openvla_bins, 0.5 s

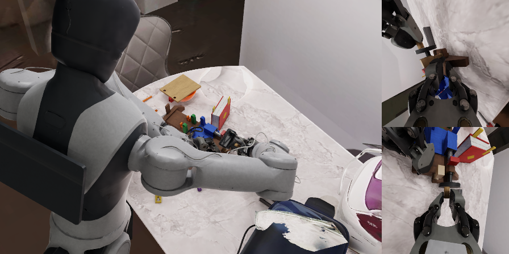R 182 76 1764, -35 -9 93, 53 -84 11, 14. L 96 88 1791, 74 14 66, -51 75 42, 0. Camera 1398, 0 -69 -72

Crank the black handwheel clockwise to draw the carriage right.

136 119 131 128 128 128 0 128 128 128 128 128 128 0
